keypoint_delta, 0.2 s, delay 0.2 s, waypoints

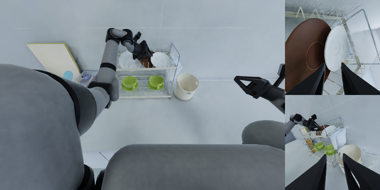R 430 278 368, -70 -6 71, 67 28 69, 30. L 41 275 597, 71 56 41, 69 -65 -32, 30. Base. Camera 563, 0 72 70, 100 0 0

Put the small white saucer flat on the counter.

R500500500497499497503501503 L498502502501502498493507499 B500500500
